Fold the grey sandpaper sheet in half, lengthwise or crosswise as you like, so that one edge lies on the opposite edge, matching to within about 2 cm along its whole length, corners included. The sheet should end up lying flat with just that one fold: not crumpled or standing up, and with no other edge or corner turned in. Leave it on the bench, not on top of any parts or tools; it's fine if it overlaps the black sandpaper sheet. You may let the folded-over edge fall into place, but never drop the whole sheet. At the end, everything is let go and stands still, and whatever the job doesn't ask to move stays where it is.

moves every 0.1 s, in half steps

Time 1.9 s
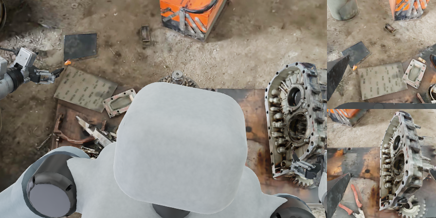C567 R604780342499561579600496504102e571727198 L411779409544558569585498447102e383737268

L484552515493496505487
L467602532483490509487
L461630537479488509477
L461630537479488509483e481496570
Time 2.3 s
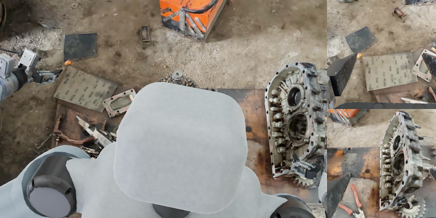C567 R604780342499561579600496504102e571727198 L405798415536567565588498453083e382738277

L463632534477490510476e482496576
L461634533478490512483
L462636530480488511476
L466634530480488511483
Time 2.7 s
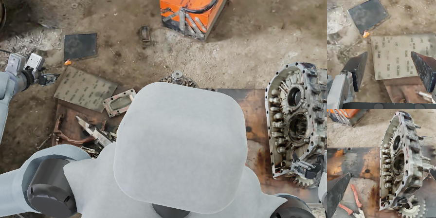C567 R604780342499561579600496504102e571727198 L397824421526578557592499460055e382741292

L470634527479488509476e526530587
L472634527479488509484e535532591
L475622520487492506490
L483606517494496503500
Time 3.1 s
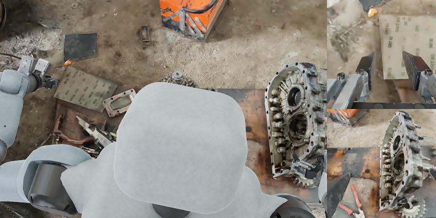C567 R604780342499561579600496504102e571727198 L393848426518585550594500465036e388748306

L485586509
L490570504
L494548501
L496534499
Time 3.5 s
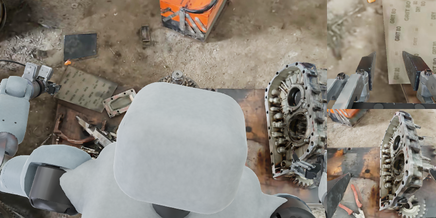C567 R604780342499561579600496504102e571727198 L392861427518585549594500466036e394752313

L498516500
L498504502
hold
hold
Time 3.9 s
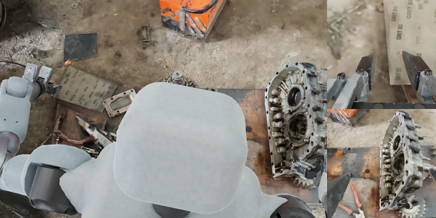C567 R604780342499561579600496504102e571727198 L391862427518586549594500466036e395752314

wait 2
L500506498
L499512496500502500500
L501516494
L501516494500502500500
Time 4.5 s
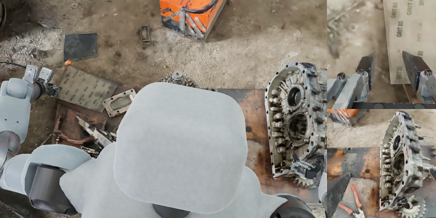C567 R604780342499561579600496504102e571727198 L391864426518585549594500465036e396752315

L501510496
L500510498
L500512500
L502512500
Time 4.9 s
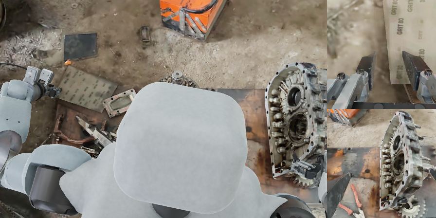C567 R604780342499561579600496504102e571727198 L391866427518585549594500465036e397753316

L500514498
L500500500
L500500500500500500500
hold
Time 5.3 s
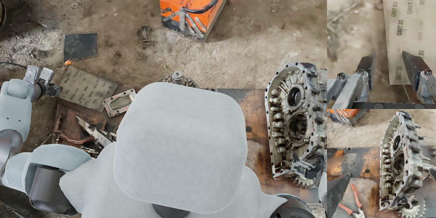C567 R604780342499561579600496504102e571727198 L392866428519585550593500464036e397753317

L497504496
L499502496500500500465
L500502498500500500465
L500502498500500500476
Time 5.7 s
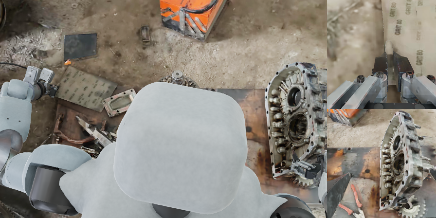C567 R604780342499561579600496504102e571727198 L392866427519585550593500464008e397753317

L500502498500500500493
L500502500500500500493
L498500500500500500493
L502476500501500506493
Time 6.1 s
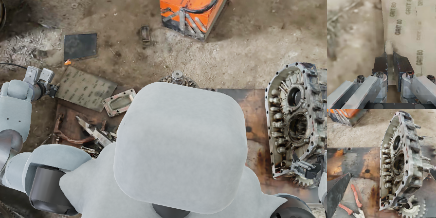C567 R604780342499561579600496504102e571727198 L391866427518585549593501464009e396753315

L506454497504500510493
L522424498508502513493
L530408499509502515493
L542398499511502516493
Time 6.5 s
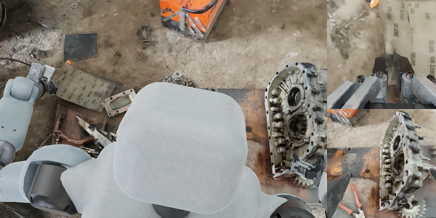C567 R604780342499561579600496504102e571727198 L393852425508585552593512466009e391750305

L546396498511502516493
L534412498510504513493
L515424508508504511493
L490446512506500509493
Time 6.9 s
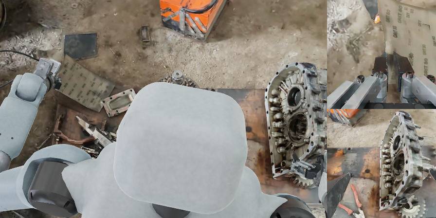C567 R604780342499561579600496504102e571727198 L398837425501583556591522465009e387747297

L481458517505500505493e475470506
L484480511e477474508
L493492505
L506500501
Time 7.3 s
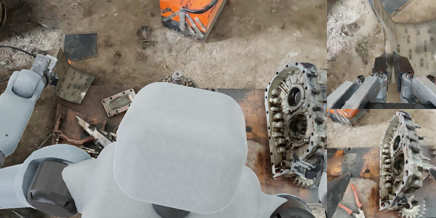C567 R604780342499561579600496504102e571727198 L395834426499582557591525466008e384744298

L503498504
L503496504
L503496504
L502496502
hold
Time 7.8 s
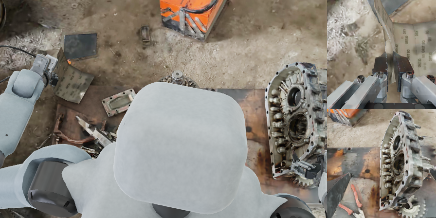C567 R604780342499561579600496504102e571727198 L395834427499582557591525466008e384744298

hold
hold
hold
L521528492503500504493
L542554483503500508493
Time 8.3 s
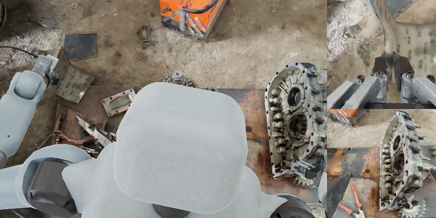C567 R604780342499561579600496504102e571727198 L397836427497581559590527467008e385745298

L566574469501502506493
L566566471501502508493
L564562467501500508493e529528491
L567560465503500508493e529526489
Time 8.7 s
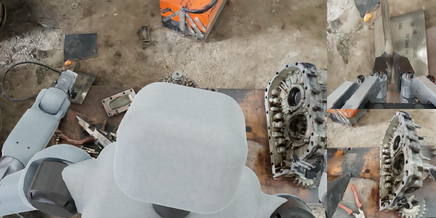C567 R604780342499561579600496504102e571727198 L408849421492579561589533468008e392753295

L566554457503502508493
L567554449501502508493
L555548450
L549540455
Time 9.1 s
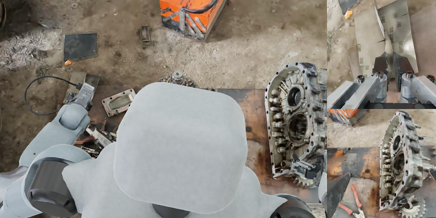C567 R604780342499561579600496504102e571727198 L419856414489576563587539469008e398758291

L536536458
L535540456495502497493
L531540456493502497493
L529540455491502497493
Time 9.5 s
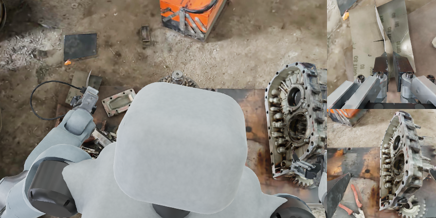C567 R604780342499561579600496504102e571727198 L422857413488574566586541470008e400759289

L525538457489502498493e498498498
L521538458489502496493e494496499
L520536460489504496493
L520536462489502496493
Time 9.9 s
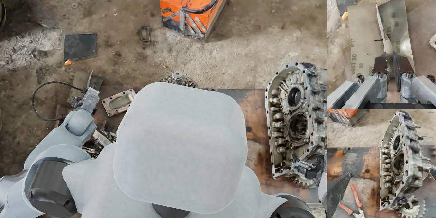C567 R604780342499561579600496504102e571727198 L423857413488574566586541470008e400759290

L520536462489502496493
L518536463489502496493
L518536463489502496493
L518536463489502496493
L518536463489502496519
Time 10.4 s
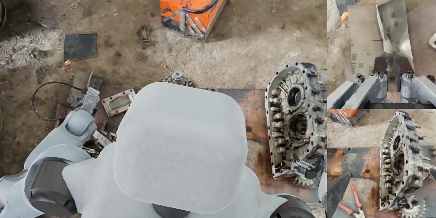C567 R604780342499561579600496504102e571727198 L423858412488574566586540470009e400759290

L518536463489502496519
L514534463489502498515
L497524472492500501505
L494524475494500501500
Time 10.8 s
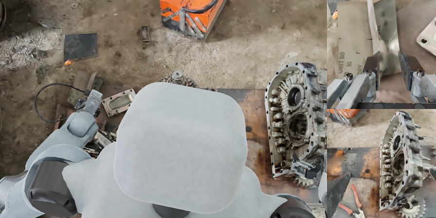C567 R604780342499561579600496504102e571727198 L426859411491576565587538468025e400759290

L494524475494500501500
L494522475494498501500
L496480476489498494522
L496438476485498484522
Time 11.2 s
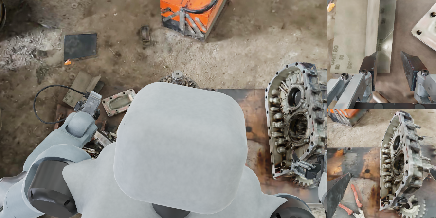C567 R604780342499561579600496504102e571727198 L426858407493580560589533467037e397757289

L490398504491500479538
L493386517494500479527
L483392517493500481539e433432513
L478396516492500479527e429422522
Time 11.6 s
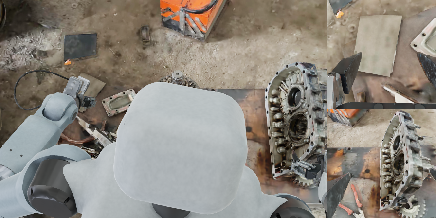C567 R604780342499561579600496504102e571727198 L424837409505584554593516466081e386747289

L480434513496502490517
L492478503500502498505
L503506491
L501504494
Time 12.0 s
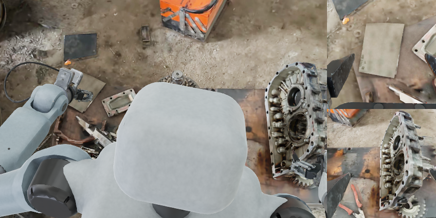C567 R604780342499561579600496504102e571727198 L422831410508584554593513465091e382741290

L501504496
L501504496
hold
hold
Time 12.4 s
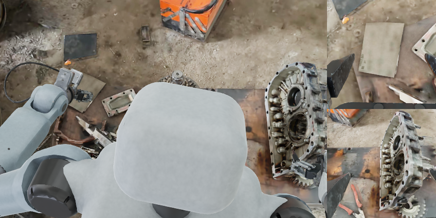C567 R604780342499561579600496504102e571727198 L422831410508584554593513465091e381741290

hold
hold
hold
hold
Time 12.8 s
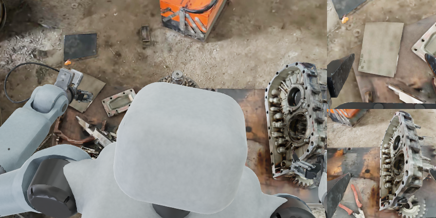C567 R604780342499561579600496504102e571727198 L422832410508584554593513465091e382741290

hold
hold
hold
hold
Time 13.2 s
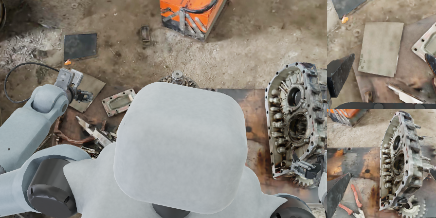C567 R604780342499561579600496504102e571727198 L422832410508584554593513465091e382741290

done
